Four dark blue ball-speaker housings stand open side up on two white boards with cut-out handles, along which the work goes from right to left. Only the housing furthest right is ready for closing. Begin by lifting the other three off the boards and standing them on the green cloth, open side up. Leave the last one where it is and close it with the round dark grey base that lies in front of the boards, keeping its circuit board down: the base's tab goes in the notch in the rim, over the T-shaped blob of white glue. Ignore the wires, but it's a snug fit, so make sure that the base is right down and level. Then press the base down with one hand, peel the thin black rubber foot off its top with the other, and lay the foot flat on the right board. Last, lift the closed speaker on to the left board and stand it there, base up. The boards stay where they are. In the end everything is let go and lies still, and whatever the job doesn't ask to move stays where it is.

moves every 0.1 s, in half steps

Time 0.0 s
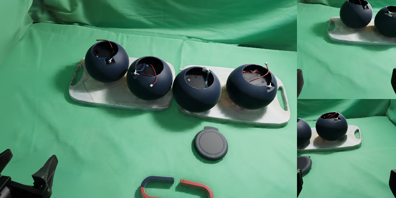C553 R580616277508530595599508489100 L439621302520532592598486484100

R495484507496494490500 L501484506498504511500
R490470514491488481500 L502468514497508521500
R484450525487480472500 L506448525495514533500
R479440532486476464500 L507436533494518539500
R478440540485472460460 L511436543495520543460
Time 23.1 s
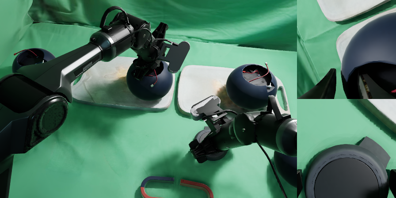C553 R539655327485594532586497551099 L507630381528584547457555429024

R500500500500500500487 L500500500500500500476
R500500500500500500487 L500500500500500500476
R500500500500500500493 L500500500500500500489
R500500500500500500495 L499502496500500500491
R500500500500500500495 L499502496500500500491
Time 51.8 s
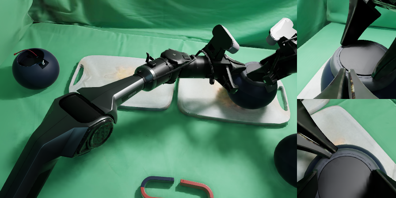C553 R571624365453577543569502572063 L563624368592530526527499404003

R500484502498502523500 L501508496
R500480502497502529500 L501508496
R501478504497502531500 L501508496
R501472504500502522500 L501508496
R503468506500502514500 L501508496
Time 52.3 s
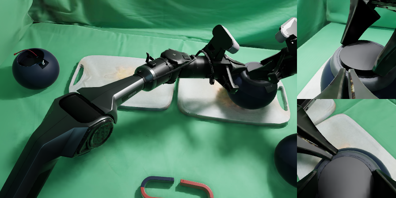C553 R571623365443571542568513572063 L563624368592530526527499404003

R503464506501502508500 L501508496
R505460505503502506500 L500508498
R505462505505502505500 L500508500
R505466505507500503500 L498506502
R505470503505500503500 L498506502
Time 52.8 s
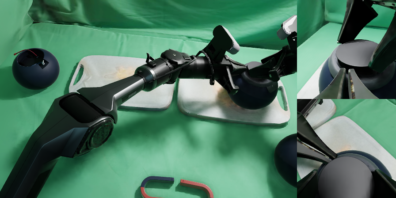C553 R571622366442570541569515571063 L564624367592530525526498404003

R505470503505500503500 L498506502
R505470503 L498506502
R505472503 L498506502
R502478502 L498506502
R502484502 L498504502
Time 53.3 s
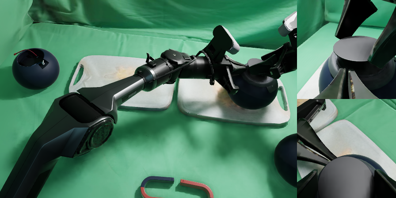C553 R570619366441569542568515572063 L564624367592530525526498404003

R504490499 L498504502
R506492499 L498506502
R504494499 L498506502
R504494499 L498506502
R500496500 L498506502
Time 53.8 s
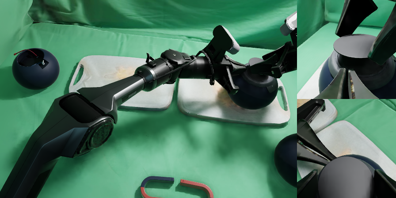C553 R571619366441569542568515571063 L564624367592530525526498404003

R500496500 L498504502
L498506502
L498506502
L498506502
L498504502
L498506502
L500482502500500498500
L500460502501500494500
L500454502
L500450502
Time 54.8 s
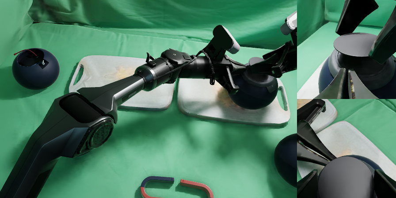C553 R571618366441569542568515571063 L564624367592531524526497404003

L500446502503500495500
L500444502503500493500
R484500501500512498500 L481444497505500493500
R470500503499522496500 L462444492505500493500
R462502506499532496500 L436446492503494495500
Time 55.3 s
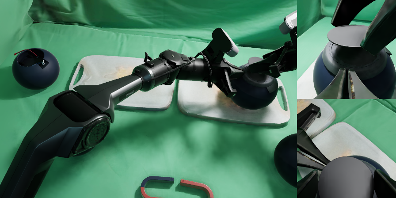C553 R569617365444569546573515566063 L561626364591535522525496403003

R455506507499532494500 L415440503502486498500
R457510507497532492500 L403428516504480499500
R462510506497532492500 L399422526504474501500
R466510505499532492500 L397426529505472503500
R466510505499532492500 L399432528503470506500
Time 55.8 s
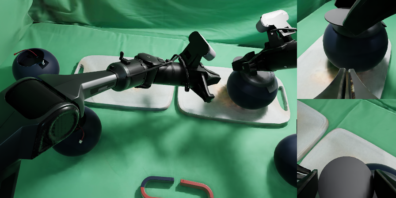C553 R560618366457572555586514549063 L544626360586544527533494406003

R477508506499524494500 L420434529502476502500
R475506506499524494500 L419438527503476504500
R472506504501526494500 L413440524501474506500
R470506505501530494500 L401442524501472508500
R474506504501522494500 L419440527505474503500
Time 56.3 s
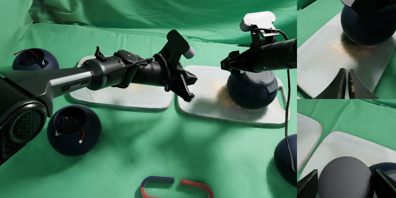C553 R554618366470574560594512532063 L528626360577554534545493411003

R472504504501522494500 L419442527505474503500
R470504505501524492500 L413444524503474506500
R470502505501528492500 L400444522501472508500
R475500506503522493500 L419442525505474505500
R471498509503524495500 L417444525505474505540
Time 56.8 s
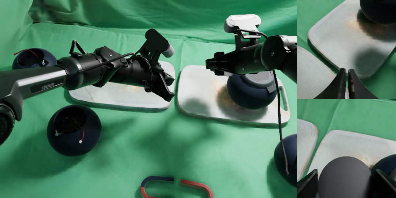C553 R548620366483577561598509515063 L513626359567564539555494417010

R465496512505526493500 L413446524505474507540
R461496512505530493500 L404448521503472508540
R457514507501534492500 L410446523505474507540
R456532505496540490500 L423446523505476505540
R468552503494544491500 L451446520508482499525
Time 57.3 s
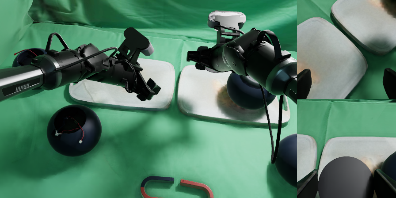C553 R540619367502577564599505490063 L498627359554572543565497424085

R480566501494546491500 L473446521509488494509
R492582501496546490500 L485446521511492492500
R498592500496546488500 L487444522513492492500
R502596500498532490500 L489444522513492492500
R502588500499518492500 L489444522513492492500
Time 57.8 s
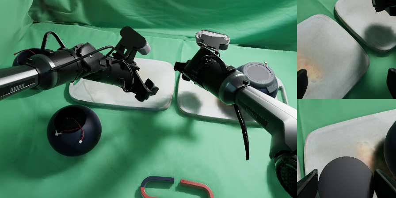C553 R539635367525578557592500460063 L496625359553572544566497425090

R498576500499508494500 L491452520511492492500
R496562501499502494500 L495466517507494495500
R492554501 L498478514506496497500
R490548502501496496500 L501488508
R490546502501494496500 L501496504
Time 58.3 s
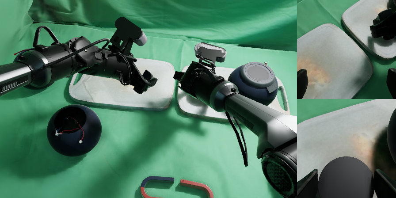C553 R540644367529578556589499455063 L495620361554569548568498427090

R490542500499494496500
R490536500499492496500
R490532500499492496500
R490532500499494496500
R492536499499494496500
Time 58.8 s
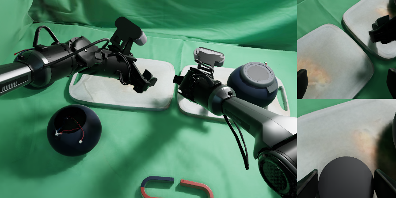C553 R540647367529577556590499455063 L495620361553569549568498427090

R491536497499494496500
R491530497499492496500
R491524497497492496500
R490520500497492496500
R492518499499494496500
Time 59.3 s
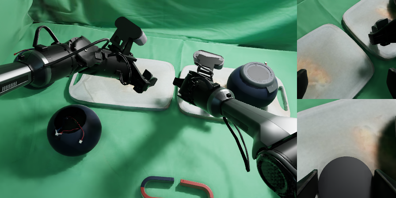C553 R540649367529577557590499456063 L495620361553569549568498427090

R492518499499494496500
R492516499499494496500
R491514497497494496500
R493510497
R498506498
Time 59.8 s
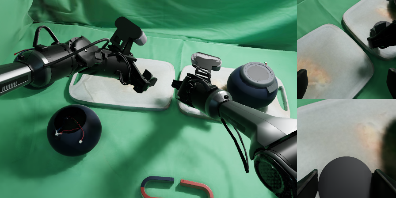C553 R539651367528577557590498457063 L495620361553569549568498427090

hold
hold
hold
hold
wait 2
R498502500500500500516
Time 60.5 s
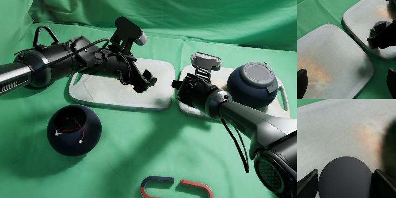C553 R539651367529577557591498458066 L495620361553569549568498427090

R498502500500500500516
R498502498500500500509
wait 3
R499484492
R500466488
R498440478
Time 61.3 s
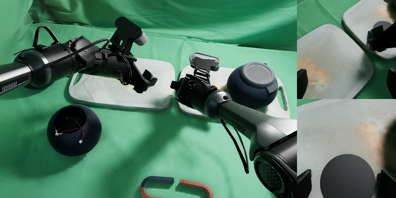C553 R538650366528577557591497459078 L495620361553569549568498427090

R500414474
R504400475503504504500
R520396472504508510508
R533400468501510516508
R539408465501510520500
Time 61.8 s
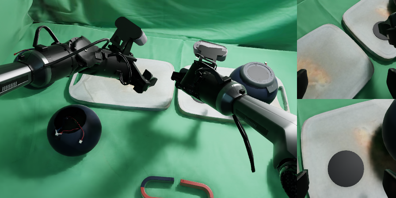C553 R537635360523579557591502459085 L495620361553569549568498427090

R560424468500512528500
R578440469500514538500
R564458482501512530500
R562460484503512534500 L516504497500504498500
R566458481504512538500 L532508497502506498500
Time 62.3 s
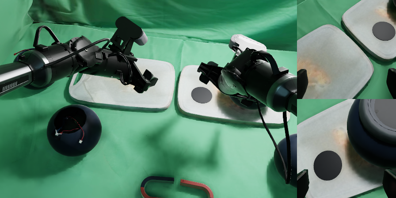C553 R550628354511584553585519451085 L496620361554569549568498427090

R546462486505508532500 L528508498
R551460492507510529500 L546516497501508496500
R553460489505510532500 L564522496501510496500
R550460486505508532500 L570522497501512496500
R555462489505510534500 L576524494501514496500
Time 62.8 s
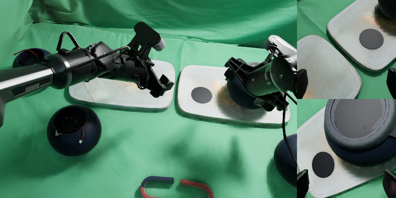C553 R560624350496586551576536446085 L507623360559567546563498422090

R554464493507510531500 L578524496503514493500
R554466495507510531500 L582526495503514493500
R553472502507510533500 L584528495503514493500
R554476508507510533500 L586526492503514495500
R554480510505510534500 L586526492503514495500
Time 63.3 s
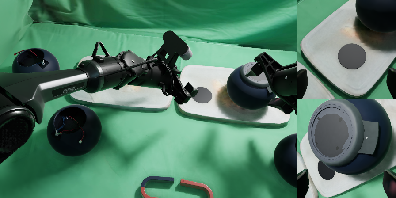C553 R570622350481582553562552441085 L525628359566563541554498416090

R551490514503508532500 L586526492503514493500
R550502518501508532500 L584526493503516493500
R548504523503508534500 L584526493503516495500
R551506528504508536500 L584526493503516495500
R552508534504508538500 L584526491501516496500
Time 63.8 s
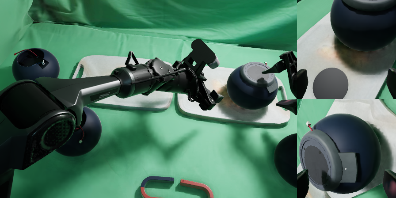C553 R580627354466577555544564437085 L543633359572559536546499411090

R546504533503508532500 L573524488501514496500
R543502530505508530500 L553520487499512496500
R539498528504506528500 L535516488498508498500
R536496525504504526500 L525512492498506498500
R532494521503504522500 L519508493498506498500
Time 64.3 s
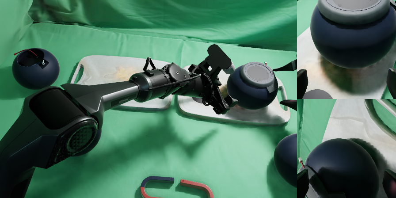C553 R589632359456570557527570434085 L552636358575556534541499409090

R525490516505502517500 L515508492498506500500
R521486515506502515500 L511508490498506500500
R518484513506502513500 L507508491
R518484513506502511500 L503508491
R518484511506502511500 L503506491
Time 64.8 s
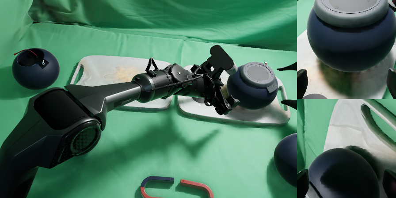C553 R592634361452566558520572434085 L554636358576556533540499408090

R518484511506502511500 L503506491
R518482509506502511500 L503506491
R513478508505500507500 L501504494
R509476507505500505500 L501502496
R507476505
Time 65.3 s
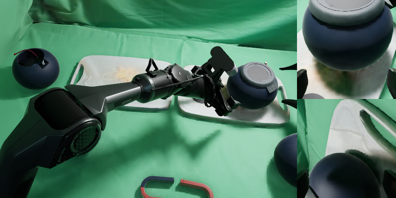C553 R594635363450564558516573434085 L554637357576557531539499408090

R507478503
R506478501
R507478503
R507480503
R504484501
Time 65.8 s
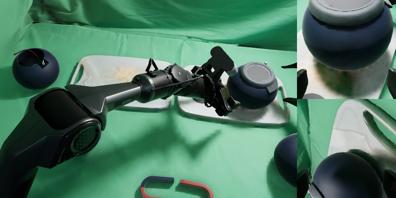C553 R594633363449563559515574435085 L554637357576557531539498408090

R502490500
R500494500
R500494500
R500494500
R500496500
R500496500
hold
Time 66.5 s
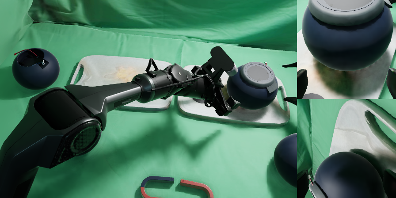C553 R594633363449562559515574435085 L554637357576557531539498408090

hold
hold
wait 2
R491512509 L507510503
R485522521 L513518506
R472538537 L524524510
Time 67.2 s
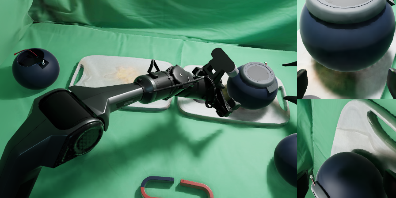C553 R594633364448561560515575436085 L555639357576557531539498408090

R465552544 L528526512
R468550538 L522518509
R471538523 L520510509
R472526513 L518502511
R470518505498498500500 L515494506
